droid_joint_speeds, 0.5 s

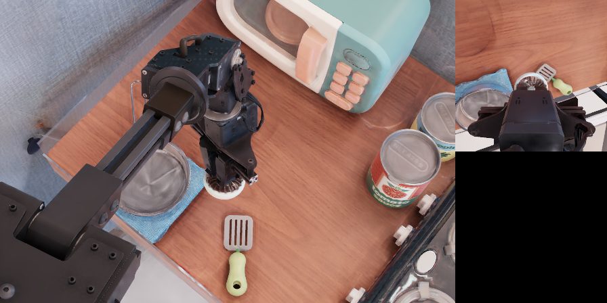R joints 13 16 11 -9 75 28, 293 40 88, -20 -20 -96, -21 -95 24, 13. Camera 93 -122 767, 30 23 -93, 62 -79 0

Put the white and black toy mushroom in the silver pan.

[0.25, -0.38, 0.42, 0.24, -0.44, 0.19, 1.00]
